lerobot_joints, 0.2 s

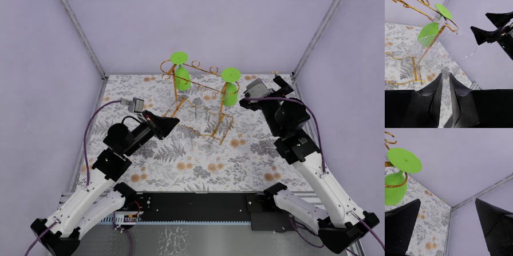R joints 27 51 59 -4 14 -46, 317 -214 403, 97 22 5, 12 -69 71, 90. L joints -34 40 42 3 12 -40, 216 89 334, 71 -70 7, -59 -53 61, 10. Camera -169 19 940, 50 1 -86, 1 -100 -1
{"right_j1.pos": 27.3, "right_j2.pos": 51.4, "right_j3.pos": 58.8, "right_j4.pos": -4.4, "right_j5.pos": 14.3, "right_j6.pos": -45.9, "right_grip.pos": 99, "left_j1.pos": -34.0, "left_j2.pos": 40.3, "left_j3.pos": 42.2, "left_j4.pos": 2.7, "left_j5.pos": 11.6, "left_j6.pos": -39.5, "left_grip.pos": 11}

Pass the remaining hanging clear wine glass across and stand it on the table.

{"right_j1.pos": 32.9, "right_j2.pos": 50.6, "right_j3.pos": 61.8, "right_j4.pos": -6.3, "right_j5.pos": 16.9, "right_j6.pos": -52.7, "right_grip.pos": 100, "left_j1.pos": -35.4, "left_j2.pos": 42.7, "left_j3.pos": 46.9, "left_j4.pos": -2.7, "left_j5.pos": 14.8, "left_j6.pos": -46.4, "left_grip.pos": 0}
